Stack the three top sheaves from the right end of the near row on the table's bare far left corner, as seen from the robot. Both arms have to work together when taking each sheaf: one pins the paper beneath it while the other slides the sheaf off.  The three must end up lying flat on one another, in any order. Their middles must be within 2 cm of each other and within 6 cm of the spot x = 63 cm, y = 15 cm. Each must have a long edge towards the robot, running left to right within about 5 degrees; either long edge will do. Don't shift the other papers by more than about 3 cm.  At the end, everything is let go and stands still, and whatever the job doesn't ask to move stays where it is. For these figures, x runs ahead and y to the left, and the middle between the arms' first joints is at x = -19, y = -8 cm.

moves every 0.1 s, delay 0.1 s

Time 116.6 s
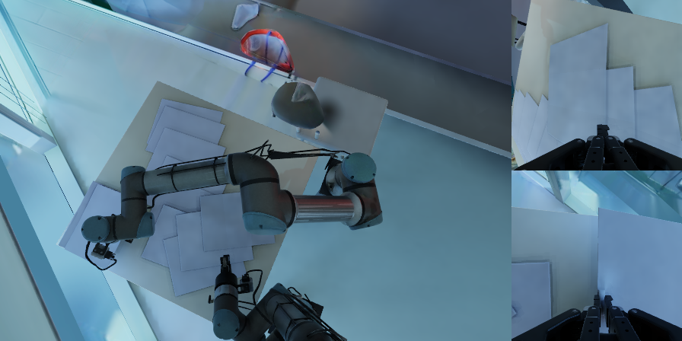C574 R375828281486599506408485536009 L475829262492577564509564424000

R496518504
R497516504
R497514503
R497513503
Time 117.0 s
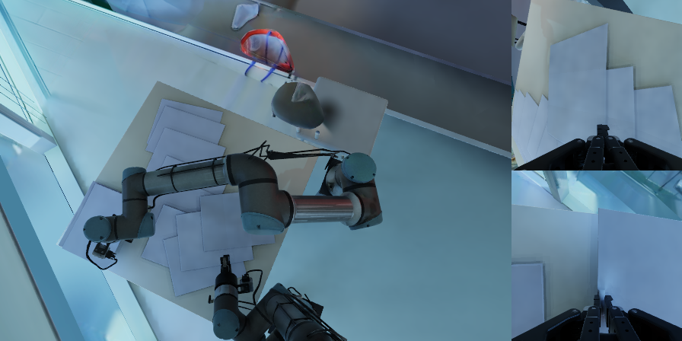C574 R374832282485599506408484536009 L475829262492577564509564424000

R497512503
R497511503
R497509503
R497508503
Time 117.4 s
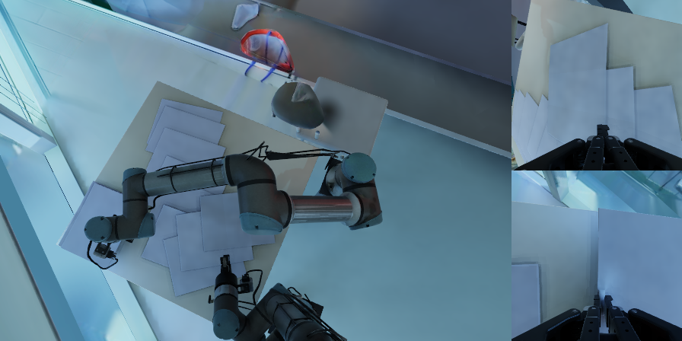C574 R374835282485599506408484536009 L475829262492577564509564424000

R497507503501500501491
R498507503
R498506503
R499507502
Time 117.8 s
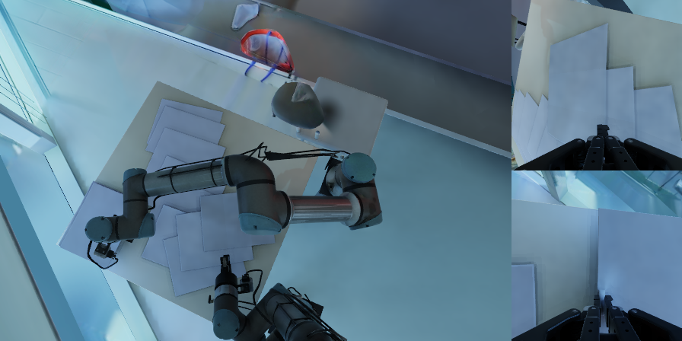C574 R373836283484599506408483536009 L475829262492577564509564424000

R499507502
R499506501
R500506501
R499505501
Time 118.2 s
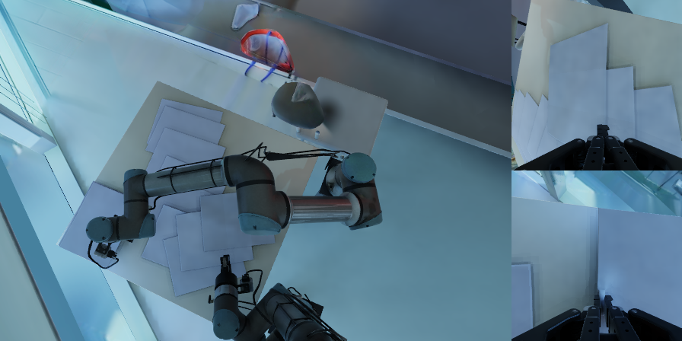C574 R372838283484599507408483536009 L475829262492577564509564424000

R499504502
R499504502
R499504502
R499504502
